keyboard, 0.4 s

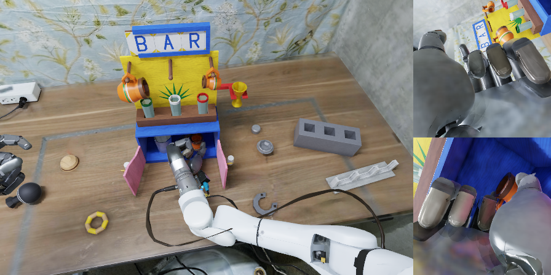R -33 723 503, 53 -1 85, 83 22 -52, 41, tips -56 -135 236, -56 -190 238, -22 -139 139, -2 -145 133, 13 -153 127. L -319 393 242, 97 -18 14, -9 28 96, 27, tips -52 152 217, -52 189 218, -21 150 135, -3 156 125, 14 163 110. Camera 793, 0 82 58, 100 0 0

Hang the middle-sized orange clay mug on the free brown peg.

R> d1 r4 s11 x41 L> z3
